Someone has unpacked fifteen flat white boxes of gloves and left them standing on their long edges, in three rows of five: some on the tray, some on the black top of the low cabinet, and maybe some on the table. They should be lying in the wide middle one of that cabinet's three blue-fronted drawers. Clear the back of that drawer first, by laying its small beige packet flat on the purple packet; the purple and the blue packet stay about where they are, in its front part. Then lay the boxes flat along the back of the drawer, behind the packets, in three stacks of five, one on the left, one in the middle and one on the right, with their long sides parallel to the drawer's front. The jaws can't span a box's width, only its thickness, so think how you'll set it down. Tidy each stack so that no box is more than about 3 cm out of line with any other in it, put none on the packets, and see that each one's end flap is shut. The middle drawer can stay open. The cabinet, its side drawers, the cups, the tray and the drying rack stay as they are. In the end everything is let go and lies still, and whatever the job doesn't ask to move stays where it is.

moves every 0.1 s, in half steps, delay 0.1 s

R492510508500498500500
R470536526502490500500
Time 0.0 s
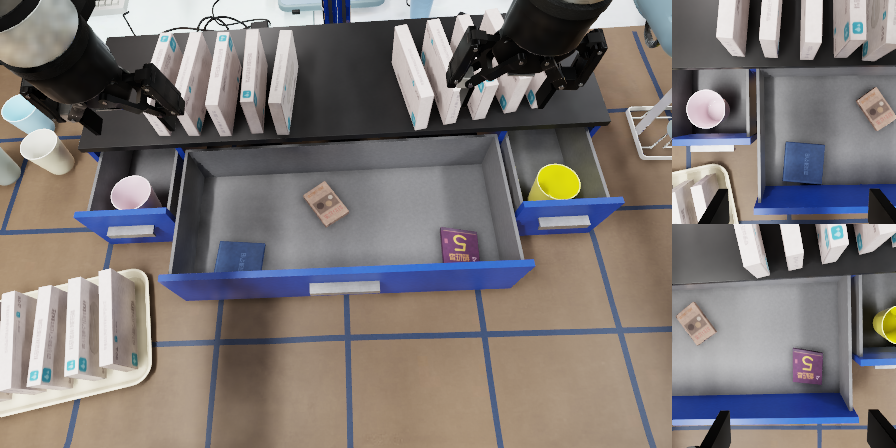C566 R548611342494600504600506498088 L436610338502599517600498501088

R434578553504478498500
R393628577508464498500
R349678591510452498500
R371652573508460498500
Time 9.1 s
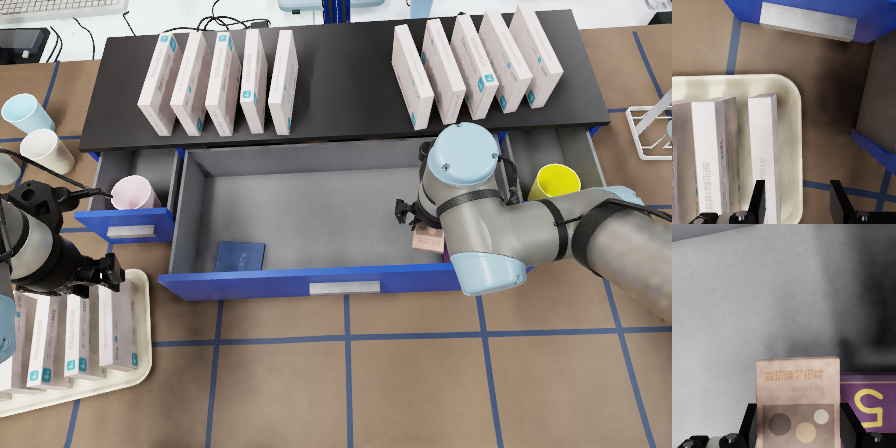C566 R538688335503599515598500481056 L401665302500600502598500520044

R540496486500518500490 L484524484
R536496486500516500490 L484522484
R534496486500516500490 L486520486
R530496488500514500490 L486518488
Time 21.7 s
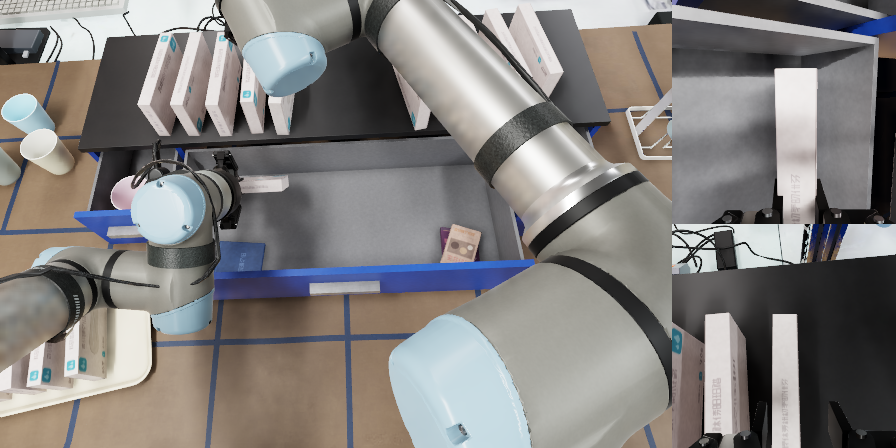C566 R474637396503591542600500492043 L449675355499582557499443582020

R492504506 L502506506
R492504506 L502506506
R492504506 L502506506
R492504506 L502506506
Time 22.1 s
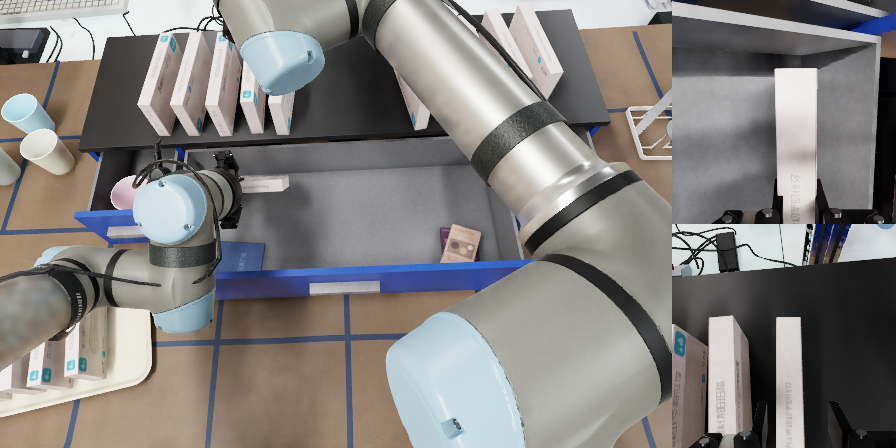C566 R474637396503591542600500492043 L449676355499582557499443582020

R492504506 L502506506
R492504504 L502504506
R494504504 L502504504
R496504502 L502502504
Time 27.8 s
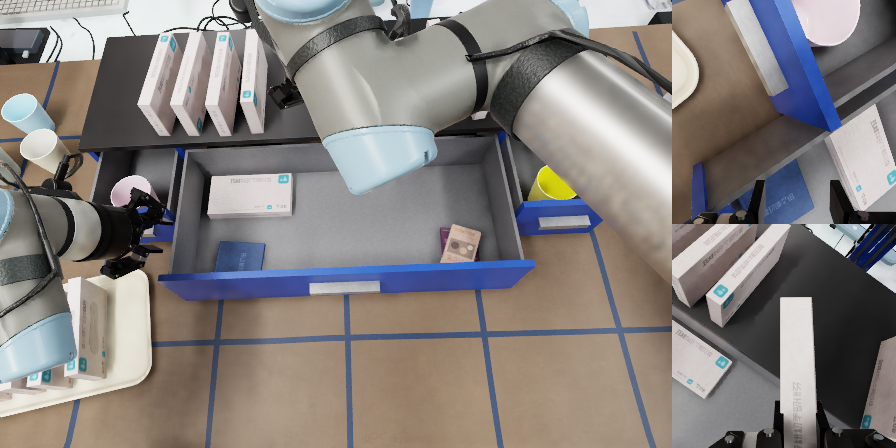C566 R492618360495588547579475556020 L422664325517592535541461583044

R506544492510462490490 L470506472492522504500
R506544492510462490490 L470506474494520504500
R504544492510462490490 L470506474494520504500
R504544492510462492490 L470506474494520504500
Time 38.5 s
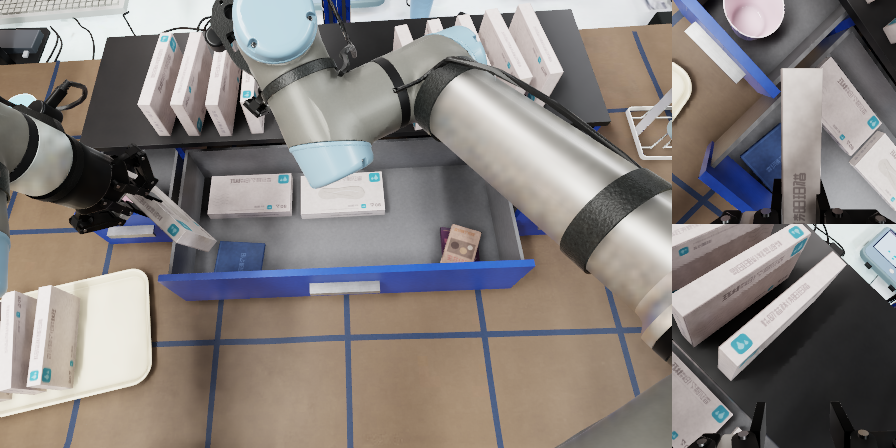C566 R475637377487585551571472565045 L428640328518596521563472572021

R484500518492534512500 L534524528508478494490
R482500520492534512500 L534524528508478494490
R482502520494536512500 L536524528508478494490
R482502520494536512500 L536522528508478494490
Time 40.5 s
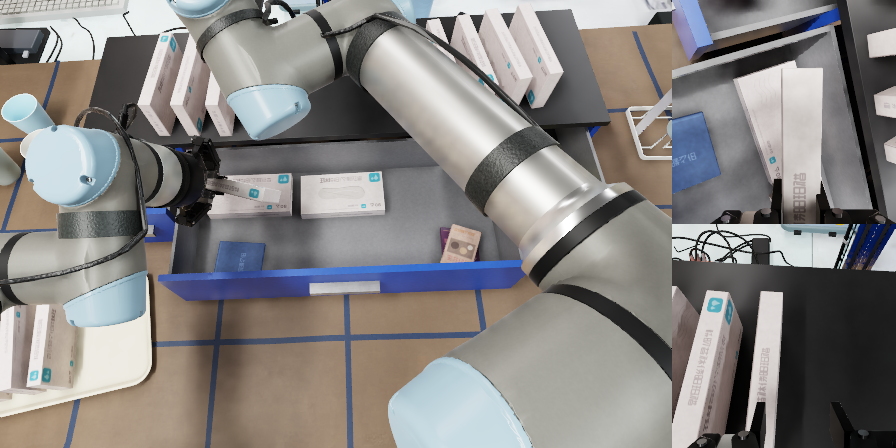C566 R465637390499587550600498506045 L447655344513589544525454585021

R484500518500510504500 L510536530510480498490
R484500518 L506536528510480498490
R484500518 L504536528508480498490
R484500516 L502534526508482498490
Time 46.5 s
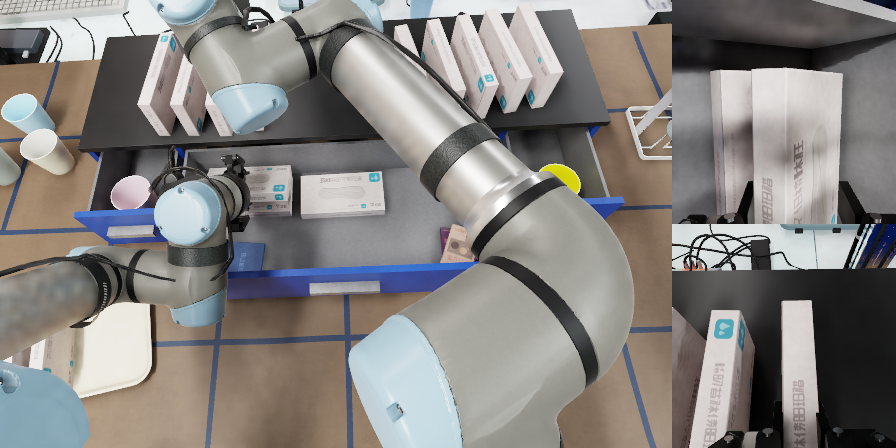C566 R459646399500587550600499501021 L449686359499582558499442582055

R500490500 L502502464
R500458500 L502470454
R500424500 L502442446
R526402468500484496490 L469420428492516500500
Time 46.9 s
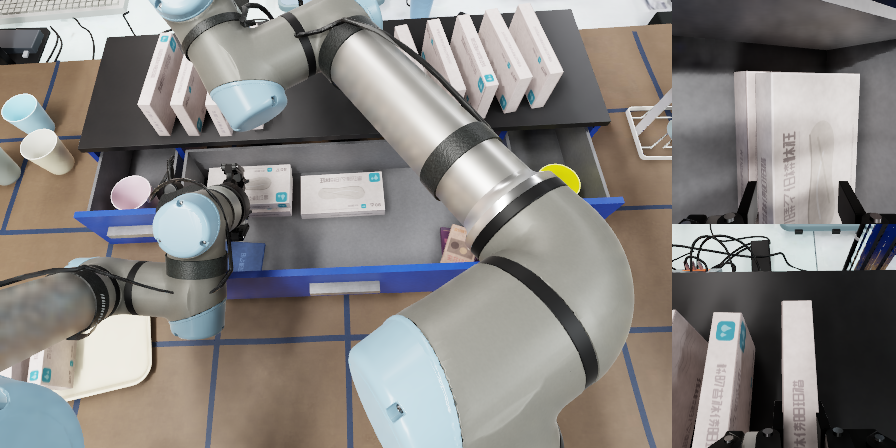C566 R459645399500587550600499501021 L449686355499582558499442582055

R551388436502468490490 L435406413486532500500
R575384405502452484490 L405400403480546502489
R593388383504444480490 L383398397476556502489
R575414405504454484490 L407422417480544502489
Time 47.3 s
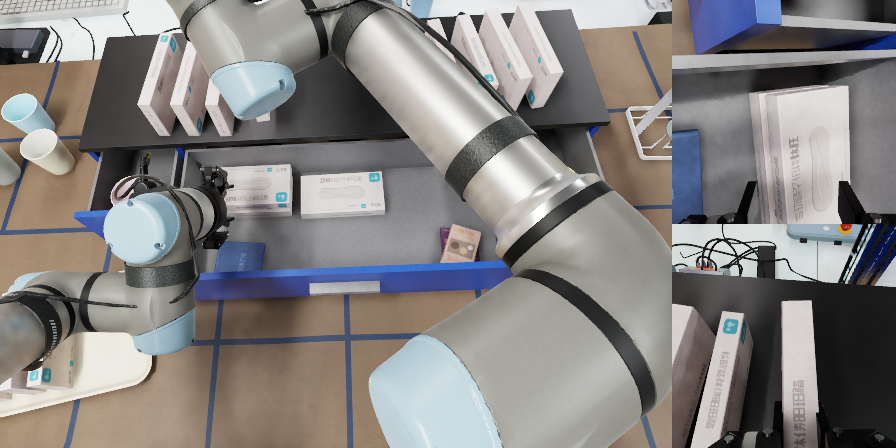C566 R463633393498587550599496511021 L443675346504585553508447584055

R579414399506452482490 L403422415480546502490
R583414395506450482490 L399420413480548504500
R591406385508444480490 L387410405478554506500
R573424407508456484490 L409428425484544506500
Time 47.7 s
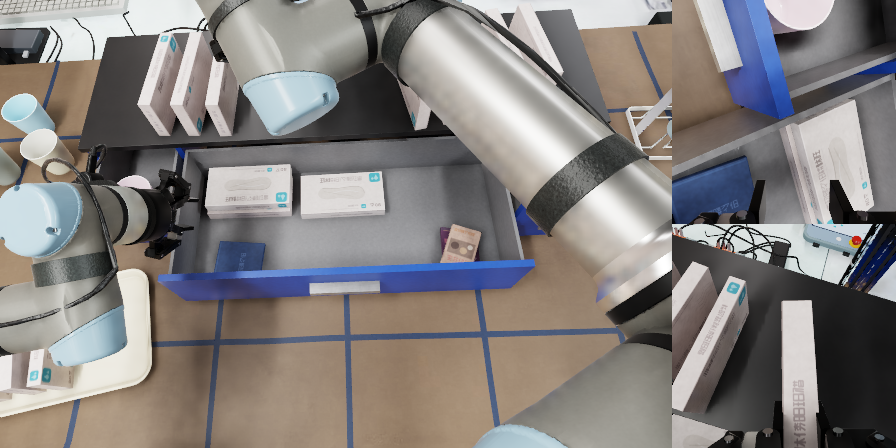C566 R473622380494586550594488532021 L430666336513589543526455585044

R579420401508452484490 L403422421482546506500
R559454425510458486490 L423446435486538506500
R545480444510458488490 L435466445488534504500
R532506462510462488490 L448486454490528504500
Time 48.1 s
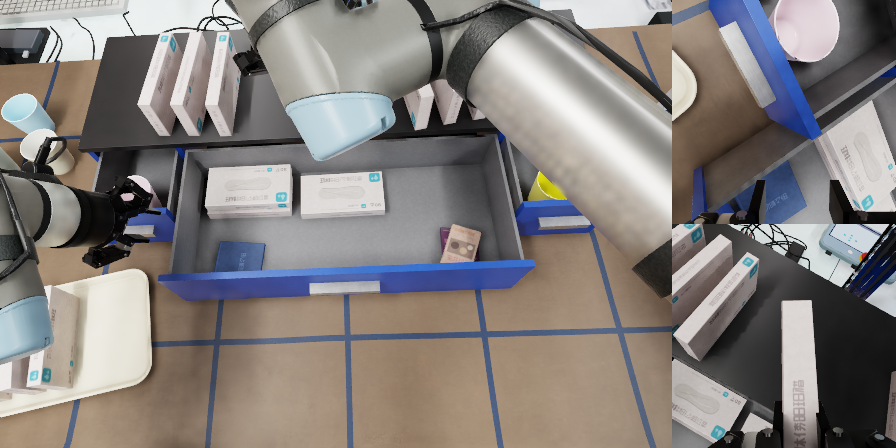C566 R482613369490585551585480549021 L418657327517592534543462582044

R522524474510462488490 L458500462492524504500
R516534480510464490490 L462508468492522504500
R512538484508464490490 L464510470492520504500
R512540484510464490490 L464512470492520506500
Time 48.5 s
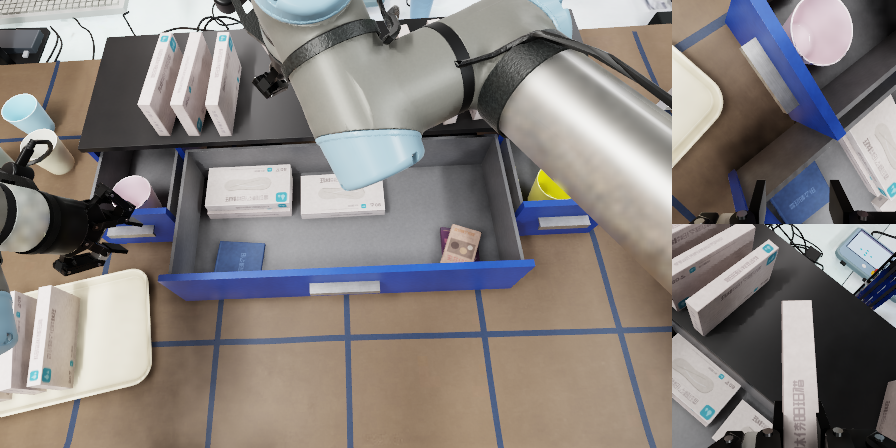C566 R485616365486584553575474561021 L413656322519594528553466578044

R512542486510466490490 L464512470494520506500
R512542486510466492490 L464514470494520506500
R512542486510466492490 L464514470494520506500
R510542486512464492490 L464514470494520506500
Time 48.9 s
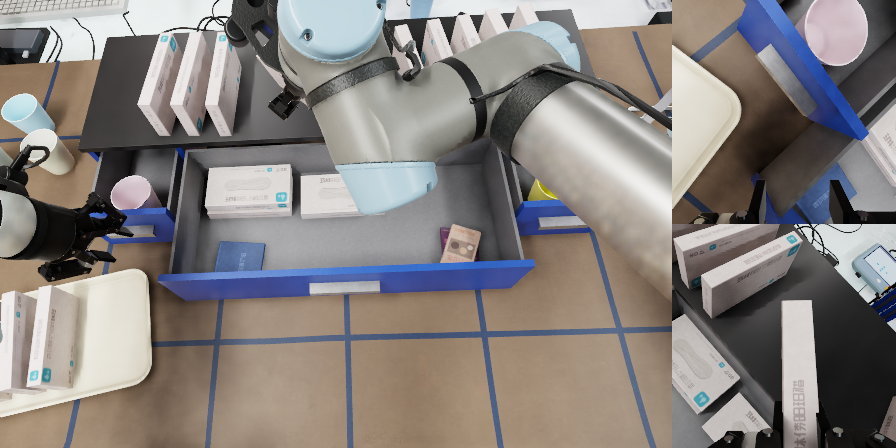C566 R486621363482583553564469570021 L408658319519595524560469574044

R510542486512464492490 L464516470492520506500
R510542486512464492490 L464516470492520506500
R510542486512464494490 L464514472494520506500
R512542486512466494490 L464514472494520506500
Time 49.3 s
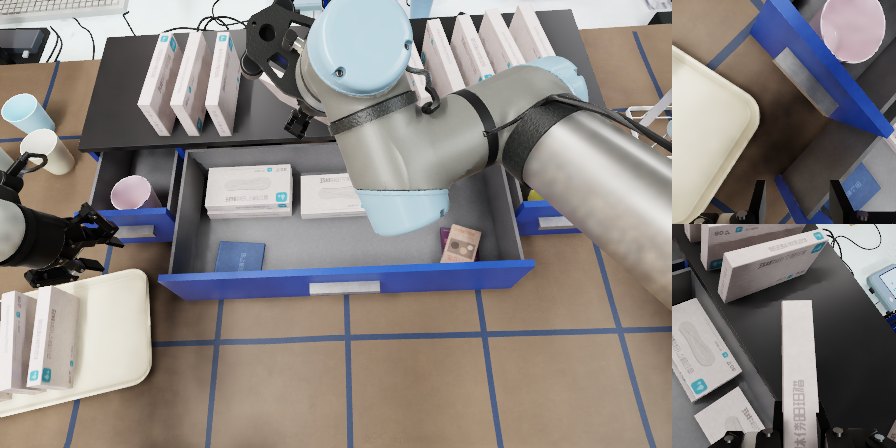C566 R487627362476581554552464577021 L404660315519596520567473570044

R512542486512466494490 L464514472494520506500
R512542486514466494490 L464516470494520506500
R512542486514464494490 L464516470494520506500
R510542486514464496490 L464516470494520506500
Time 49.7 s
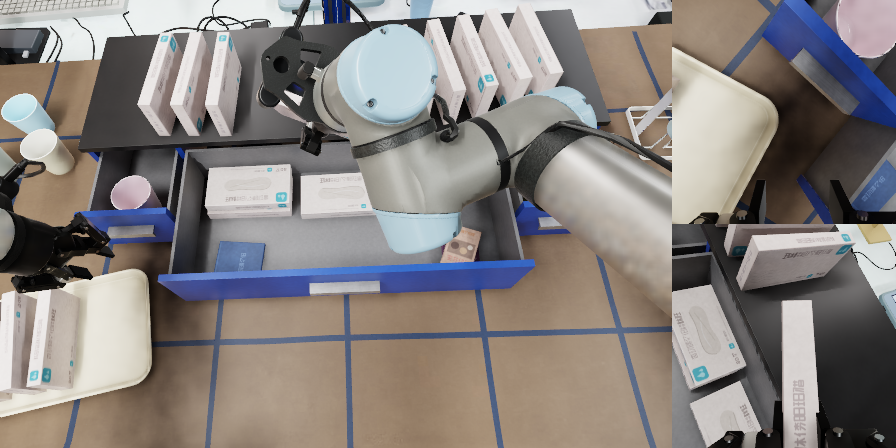C566 R489632360471579554539459582021 L399661312518597516573476564044

R510542486514464496490 L466516470494520506500
R510540486514464496490 L466516470494520506500
R510540484514466496490 L466518470494520506500
R510540484514466498490 L466518470494520508500
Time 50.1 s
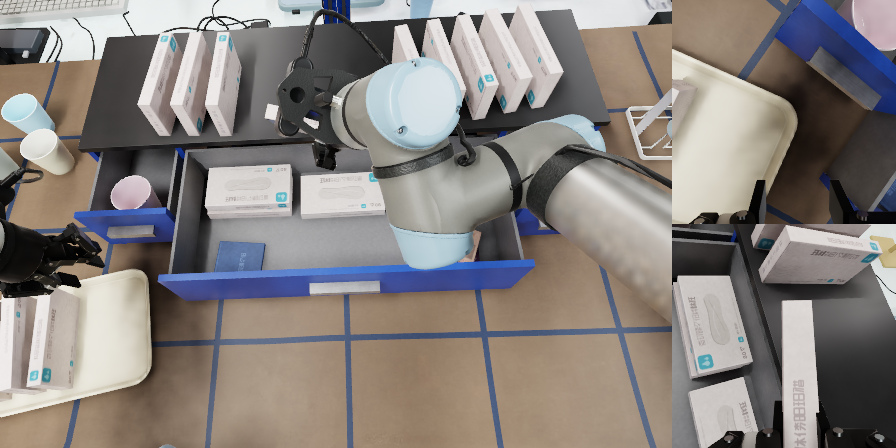C566 R490638358464577553526454585021 L395663309516598513579479558044

R510542484514466498490 L466518468494520508500
R510542486514464498490 L464518468494522508500
R512542486514464498490 L464518468494522508500
R512544486514464498490 L464516468494520508500
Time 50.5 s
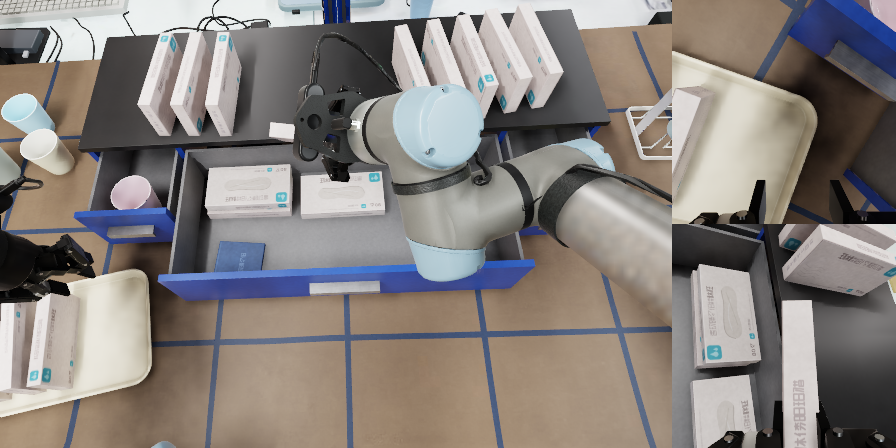C566 R491643357458574552513449585021 L391665306514599509584483552044

R512544486512472500490 L466516470494520506500
R512546486510480500490 L466516470494520506500
R510546486506486500490 L466518470496520506500
R510546486504490500490 L466518470496520508500
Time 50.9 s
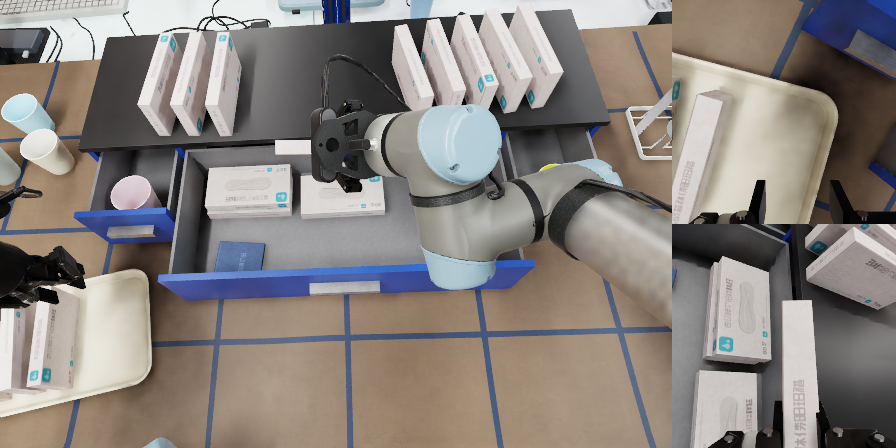C566 R492648355452572550502444583021 L386667303512599506589487545044

R510546486504492500490 L464518470496520508500
R512546486502492500490 L464516470496520508500
R512546490 L464516470496520508500
R510546492 L464516470496520508500
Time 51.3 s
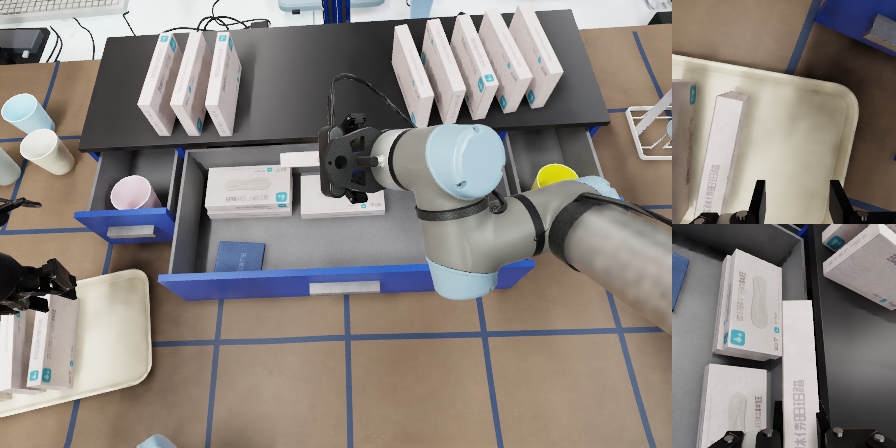C566 R493654353450572549499443582021 L382669299509600504592490537044

R510546496 L466516470496520508500
R508544496 L468514472496520508500
R508540498 L470514472498518508500
R506538498 L472512476498516508500
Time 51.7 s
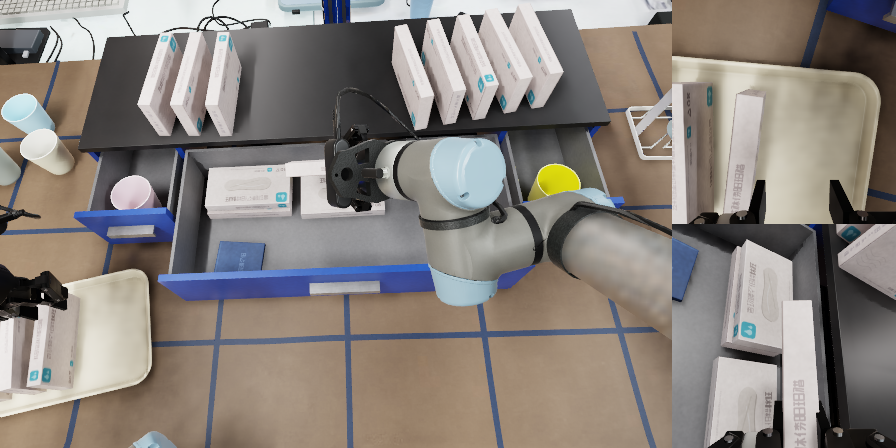C566 R495659352449572548498443582021 L377670296506600502595494529044

R506534500 L474512478498514506500
R506526500 L480510482498512506500
R504524502 L482508482498510504500
R502520506 L484508484498508504500
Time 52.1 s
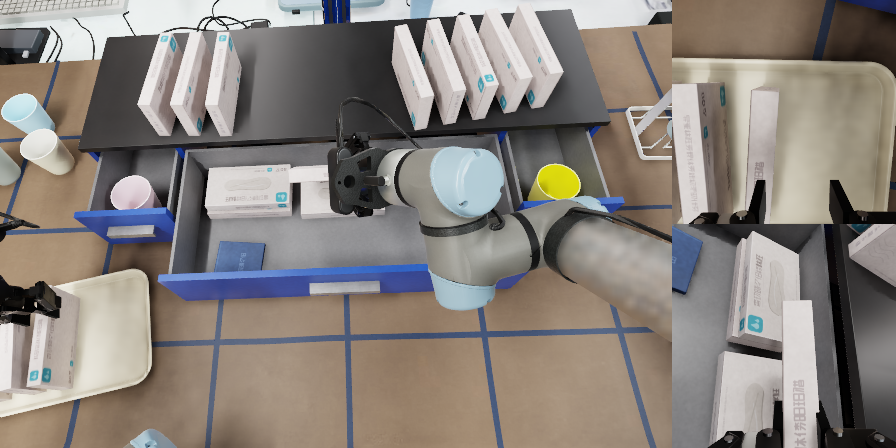C566 R495664352449572548498443582021 L374672294503600501597497523044

R502518508 L486508484500506502500
R502518510 L486508486
R500516510 L488506486500504502500
R500512510 L488506488
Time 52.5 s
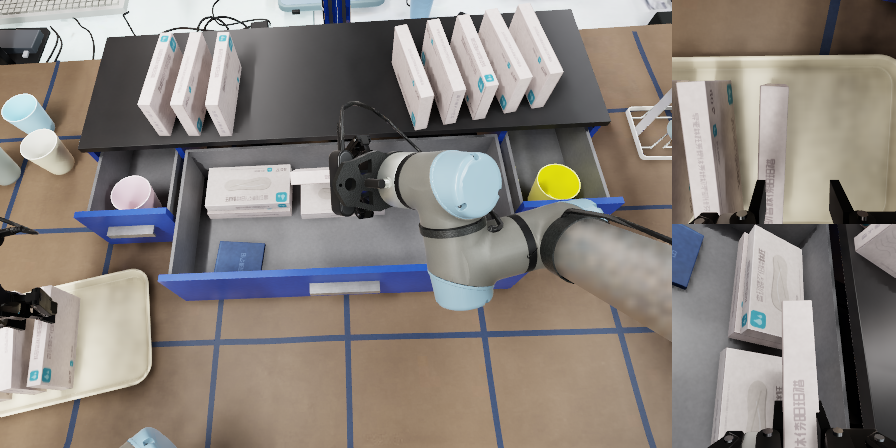C566 R495666353449572548498443582021 L372673292502600501598498521044

R500510510 L490506490498504502500
R500510510 L490504490
R500508508 L492504490
R500508508 L492504490500504502500
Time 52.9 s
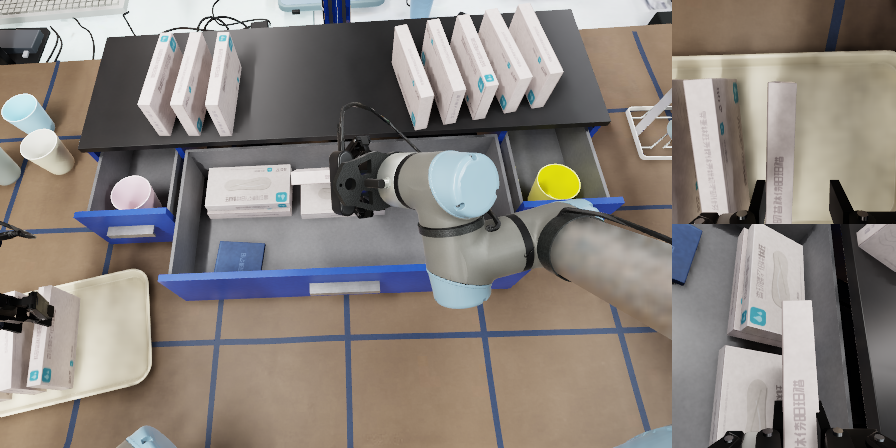C566 R495668354449572548498443582021 L371673291501600500598499519044

R500506508 L494504492
R500506508 L494504492
R500506506 L494504492
R500504506 L494504492
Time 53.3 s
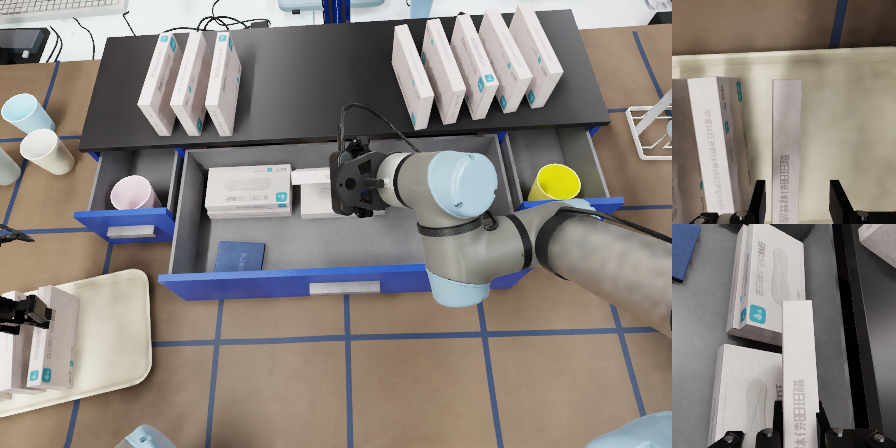C566 R495669355449572548498443582021 L370674290501600501598499518044

R500504506 L494504492498502500500
R500504506 L496504494
R502504506 L496504494
R502504506 L496504494498502500500
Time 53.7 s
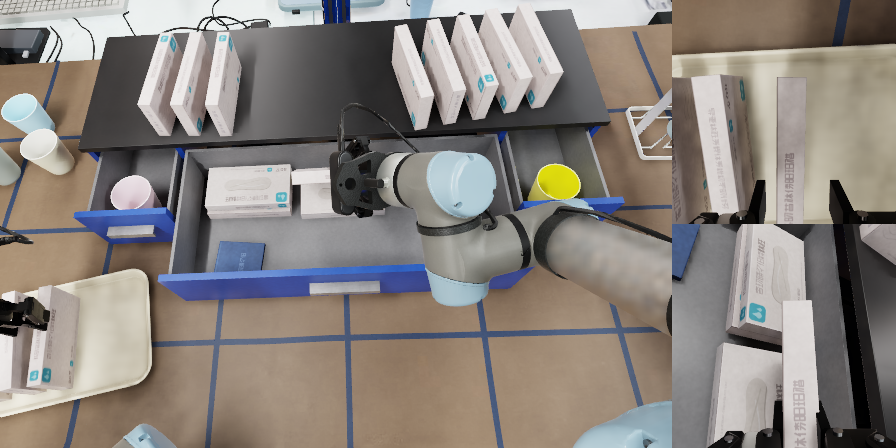C566 R495670355449572548498443582021 L369674290501600500598499517044

R502504506 L496504494
R500504506 L494502494500502502500
R500504506 L496502494
R500502504 L498502494
